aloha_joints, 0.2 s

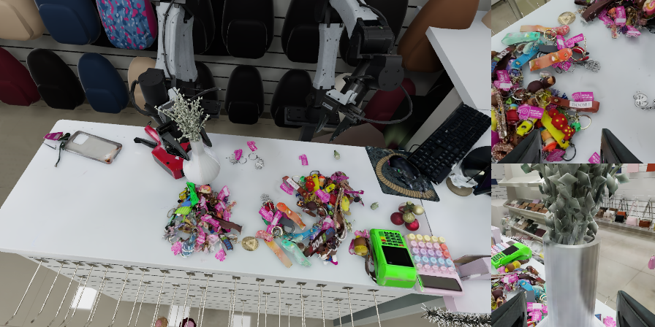R joints -3 81 32 49 -48 2, 376 -123 235, 70 71 1, 71 -70 -3, 61. L joints 11 64 62 -56 32 41, 279 196 220, 54 -43 -72, -63 -78 -1, 41. Camera 766 3 748, -57 -1 -82, -8 100 4
[0.192, 1.125, 1.090, -0.982, 0.551, 0.716, 0.41, -0.052, 1.406, 0.564, 0.855, -0.846, 0.037, 0.62]

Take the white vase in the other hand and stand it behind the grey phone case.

[0.192, 1.136, 1.063, -1.168, 0.214, 0.523, 0.39, -0.187, 1.307, 0.504, 0.823, -0.616, 0.034, 0.51]
